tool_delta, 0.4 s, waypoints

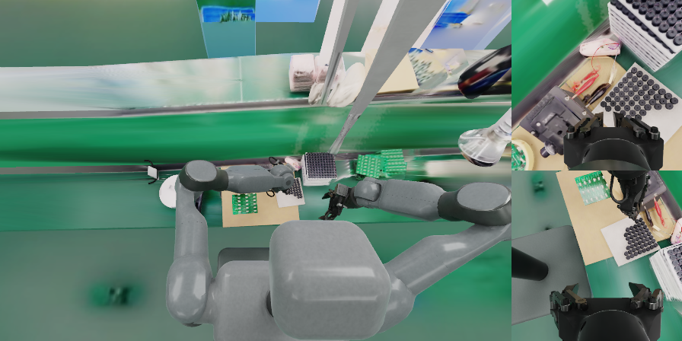R 279 1211 350, -33 94 8, 25 0 97, 89. L 114 1319 497, 6 95 30, 78 14 -62, 19. Camera 1358, 0 92 40, 100 0 0

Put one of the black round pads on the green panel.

R500500500500500500501 L501499506500500501499
